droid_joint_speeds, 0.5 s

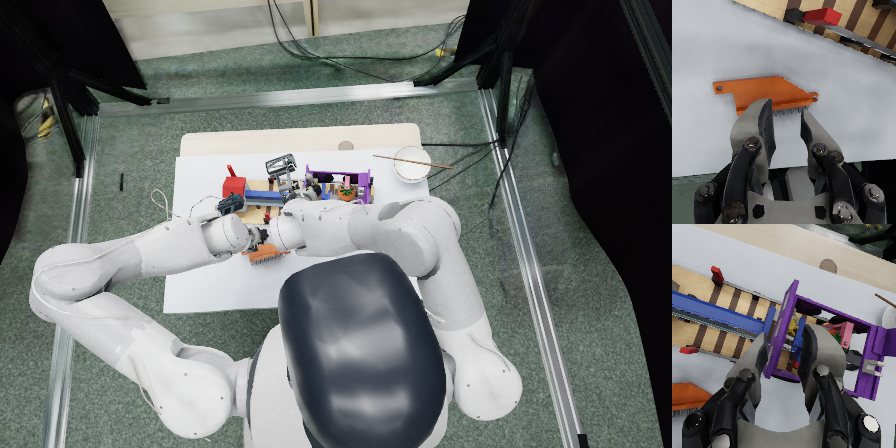R joints 36 -112 -49 -90 95 48 -12, 493 73 195, 75 -3 -66, 18 -95 25, 28. L joints -19 -39 51 -116 -66 32 -6, 382 205 88, 26 -21 -94, 22 -94 27, 22. Camera 9 16 1235, 33 -2 -94, -5 -100 0

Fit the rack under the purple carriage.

[0.22, -0.03, -0.05, -0.15, -0.46, -0.10, 0.33, 0.78, 0.03, -0.15, 0.03, -0.13, -0.16, 0.40, 0.19, 0.82]
